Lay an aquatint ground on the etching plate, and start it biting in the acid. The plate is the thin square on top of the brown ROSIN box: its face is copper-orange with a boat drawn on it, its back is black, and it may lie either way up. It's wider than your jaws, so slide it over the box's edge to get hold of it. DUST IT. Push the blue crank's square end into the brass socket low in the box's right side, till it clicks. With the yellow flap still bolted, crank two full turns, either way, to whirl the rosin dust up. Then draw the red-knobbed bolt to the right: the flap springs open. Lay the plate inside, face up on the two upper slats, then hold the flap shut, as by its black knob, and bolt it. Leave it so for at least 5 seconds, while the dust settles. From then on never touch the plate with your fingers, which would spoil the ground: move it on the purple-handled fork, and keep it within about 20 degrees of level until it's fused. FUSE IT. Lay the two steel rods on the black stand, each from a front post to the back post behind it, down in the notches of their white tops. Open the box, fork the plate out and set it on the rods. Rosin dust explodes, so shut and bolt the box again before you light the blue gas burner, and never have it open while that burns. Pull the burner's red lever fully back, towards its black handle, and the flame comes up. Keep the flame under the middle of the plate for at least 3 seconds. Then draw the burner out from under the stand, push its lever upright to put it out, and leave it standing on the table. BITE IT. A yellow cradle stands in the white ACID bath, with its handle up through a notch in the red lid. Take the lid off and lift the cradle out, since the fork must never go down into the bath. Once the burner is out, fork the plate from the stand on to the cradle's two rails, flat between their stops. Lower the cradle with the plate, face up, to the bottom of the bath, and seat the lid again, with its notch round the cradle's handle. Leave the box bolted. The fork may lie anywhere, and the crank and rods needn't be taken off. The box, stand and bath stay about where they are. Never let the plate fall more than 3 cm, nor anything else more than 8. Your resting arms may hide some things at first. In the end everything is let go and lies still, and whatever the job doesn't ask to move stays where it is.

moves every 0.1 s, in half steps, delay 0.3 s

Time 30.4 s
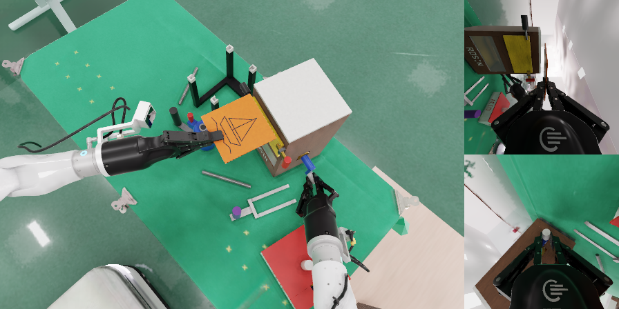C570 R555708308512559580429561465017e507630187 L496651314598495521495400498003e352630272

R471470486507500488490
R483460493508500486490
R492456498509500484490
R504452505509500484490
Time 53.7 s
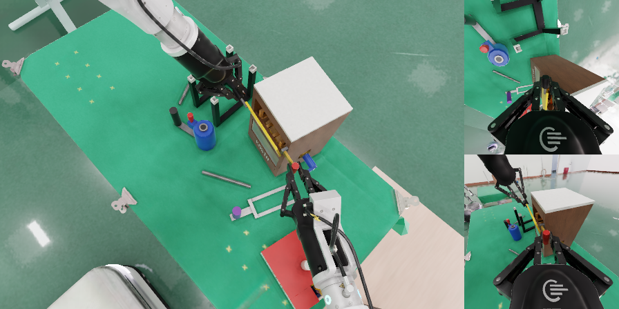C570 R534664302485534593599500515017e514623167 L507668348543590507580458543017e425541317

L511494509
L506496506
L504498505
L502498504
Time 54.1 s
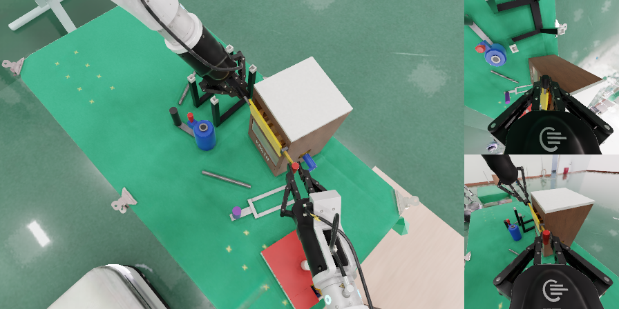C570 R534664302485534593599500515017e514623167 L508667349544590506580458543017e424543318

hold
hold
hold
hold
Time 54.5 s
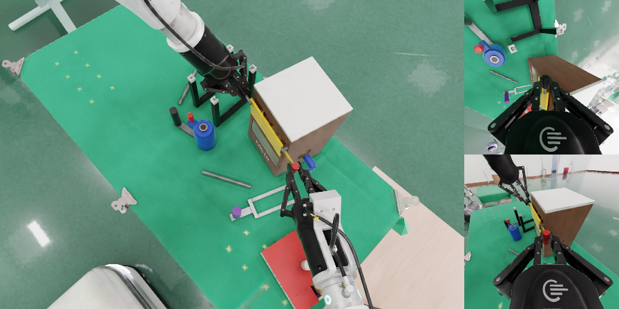C570 R534664302485534593599500515017e514623167 L509667349544590507580458542017e425544318

hold
L502498504
L506498506
L506498506
L500500500
L500500500
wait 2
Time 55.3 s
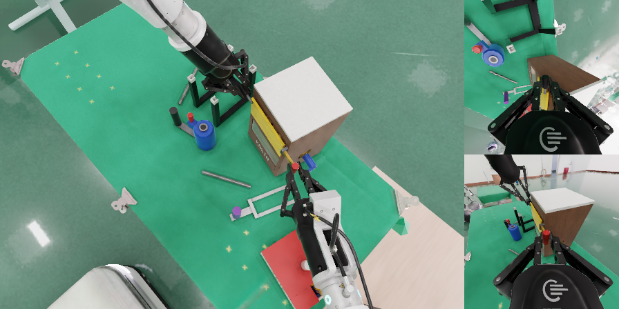C570 R534664302485534593599500515017e514623167 L509667350544590507580458542017e426544317

hold
L502500501
hold
hold
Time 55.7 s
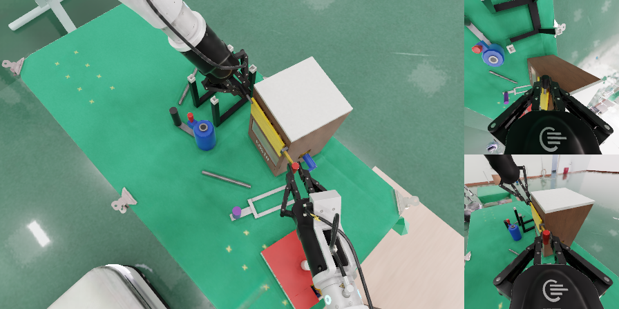C570 R534664302485534593599500515017e514623167 L509667350544590507580458542017e425544317

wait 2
L503500502
L507500504
L505500503
hold
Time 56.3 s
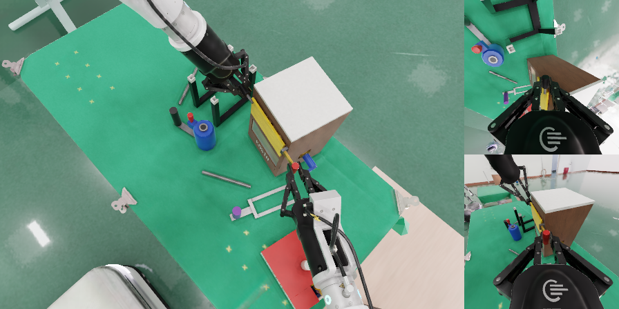C570 R534664302485534593599500515017e514623167 L510667350544590507580458542017e426544317

hold
hold
R500498504
R498498508
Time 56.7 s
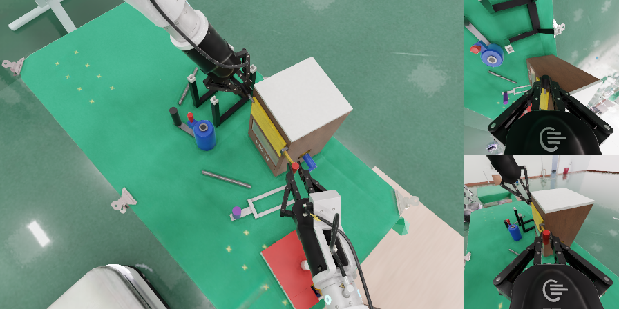C570 R534664302485534593599500515017e514623167 L510667350543590507580458542017e426545317

R495498513
R494498515
R493498517
R493498517
R493498517
R494498515
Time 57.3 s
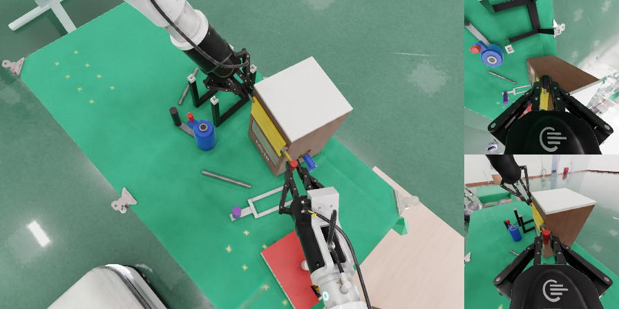C570 R533664304485534593599500515017e514624168 L510667350543590507580458542017e426545317

R497498510
R499498506
R500498504
R500498504
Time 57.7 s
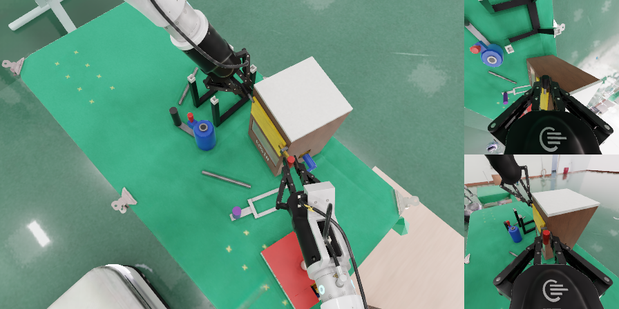C570 R532664306485534593599500515017e514624169 L510667350543590507580458542017e426545317

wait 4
R501500503500502500519 L500500500500500500520
R501498503500502500519 L500500500500500500520
R500500500500500500516 L501500498500500500517
R493506496500498500505 L498500495499500502505
R497504498 L488480493
R497502498 L479458493e464468507
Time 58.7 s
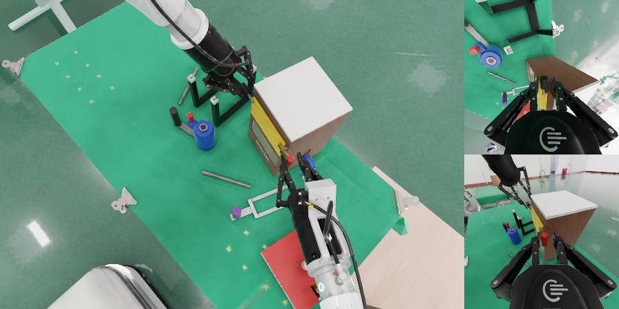C570 R532663307486534593599500514034e514624169 L511666351544590507580457542035e426544317

L476442498e458460506
L479440497
L484454484501510498490
L483472472505520498490
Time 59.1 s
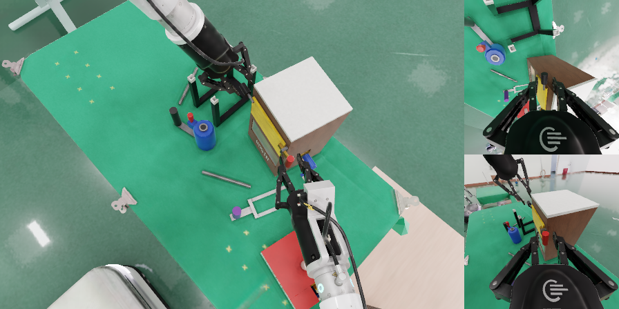C570 R532664307486533593599500515035e514624169 L507660350543590507580458542036e422540317

L480502461506526497493
L486518460509528496500
L488516477521548500500
L498500492534568501500
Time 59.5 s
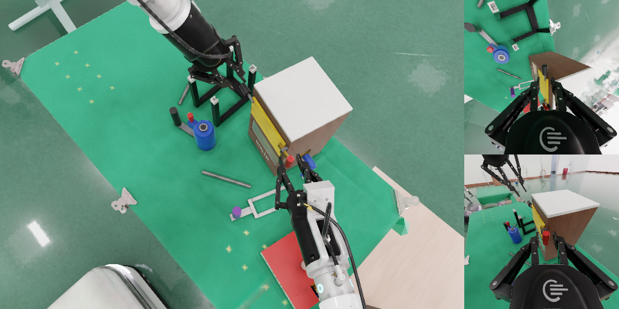C570 R532664307486533593599500515035e513624169 L504654345545589505584455529026e416535318

L502498501538572501500
L497504498538574501500
L496504495538574501500
L497502498538572501500
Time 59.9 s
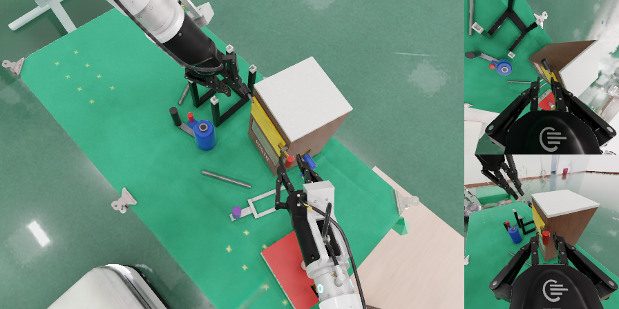C570 R532664306486533593599500515035e513624169 L503656343547588504587455480026e411536320

L498502495537574503500
L498502496537574503500
L490528485525550500500
L484554471510528499500
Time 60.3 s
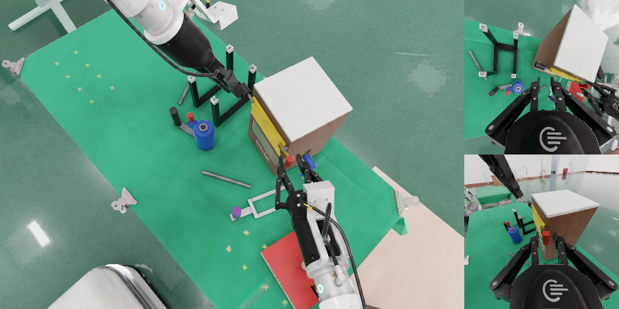C570 R532664306486533593599500515035e513624169 L503656342548587503559470425026e409540323

L479564463505524498500
L484560468505522498500
L486560467506522497500
L487560465505522498500
